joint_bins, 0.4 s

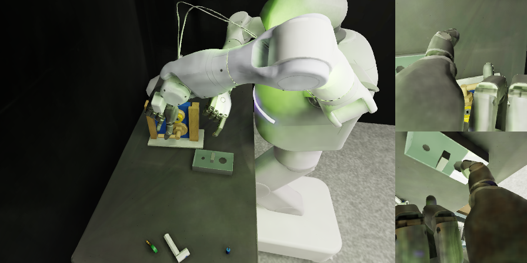R joints 85 -39 -12 117 -132 11 5, 325 58 154, 26 24 -94, -33 -89 -32, 56, tips -57 -56 202, -55 -123 201, -29 -73 101, -9 -76 96, 11 -84 87. L joints 145 -23 -65 91 -105 8 24, 519 193 266, 28 51 -81, 58 -77 -28, 58, tips -52 63 199, -51 132 198, -23 80 98, -2 81 92, 15 86 84. Camera 364 727 826, 4 -70 -72, -100 -5 0

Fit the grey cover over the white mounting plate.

140 147 110 120 126 129 122 161 128 128 128 128 128 128 128 128 128 128 128 128 128 128 128 128 128 128 128 128 128 128 159 128 128 128 128 128 128 128 128 128 128 128 128 128 128 128
